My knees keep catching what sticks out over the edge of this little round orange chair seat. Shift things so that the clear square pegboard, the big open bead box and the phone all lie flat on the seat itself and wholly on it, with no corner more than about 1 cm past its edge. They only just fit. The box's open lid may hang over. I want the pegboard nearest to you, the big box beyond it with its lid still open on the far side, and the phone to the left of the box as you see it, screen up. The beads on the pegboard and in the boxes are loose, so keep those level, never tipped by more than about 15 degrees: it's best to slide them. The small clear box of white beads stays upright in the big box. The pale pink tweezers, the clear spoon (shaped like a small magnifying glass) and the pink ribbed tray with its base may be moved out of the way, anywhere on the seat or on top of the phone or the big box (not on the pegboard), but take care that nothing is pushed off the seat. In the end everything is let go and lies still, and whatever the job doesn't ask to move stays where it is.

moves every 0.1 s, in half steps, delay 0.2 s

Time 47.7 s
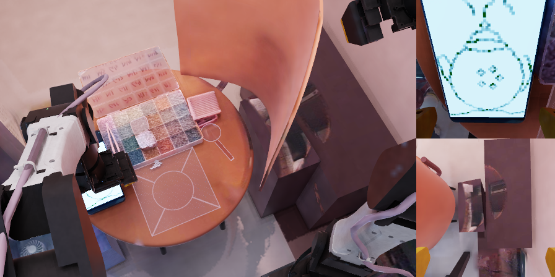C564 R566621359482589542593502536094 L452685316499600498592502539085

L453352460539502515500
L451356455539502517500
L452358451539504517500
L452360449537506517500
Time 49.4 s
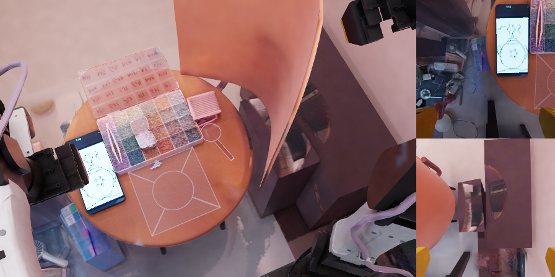C564 R566621359482589542593502536094 L440646305487594530592500539085

L501492498
L501492498
L501492498
L501492498
L501492498
L501492498
L500494500
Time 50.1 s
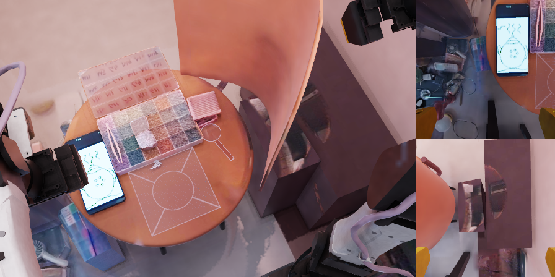C564 R566621359482589542593502536094 L440646305487594531592500539085

hold
hold
hold
hold
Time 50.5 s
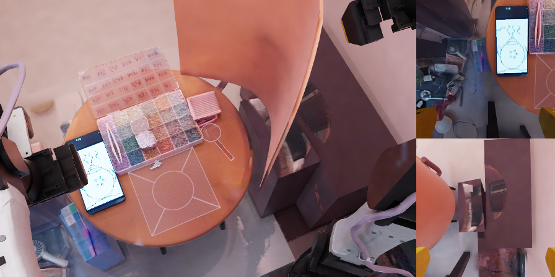C564 R566621359482589542593502536094 L440645305486594532592500539085

hold
hold
hold
hold
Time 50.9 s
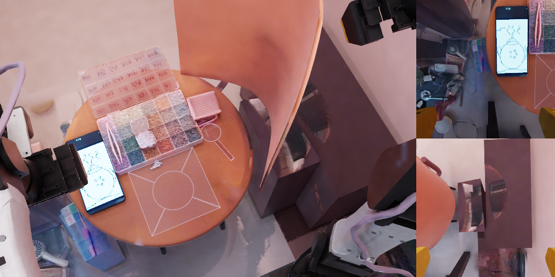C564 R566621359482589542593502536094 L440645305486594532592500539085

hold
hold
hold
hold
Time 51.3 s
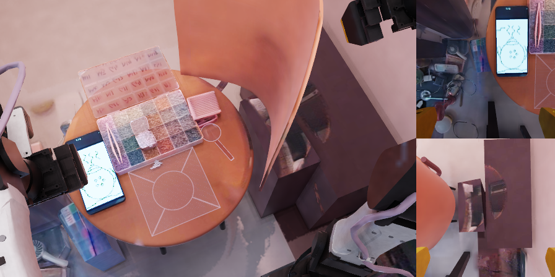C564 R566621359482589542593502536094 L440645305486594532592500539085

hold
hold
hold
hold
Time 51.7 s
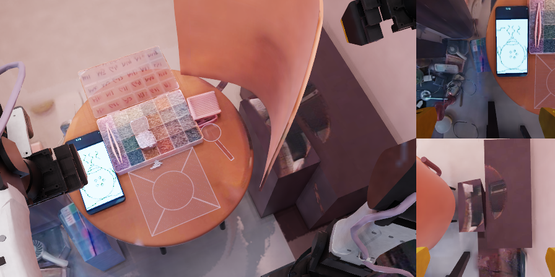C564 R566621359482589542593502536094 L440645305486594532592500539085

done
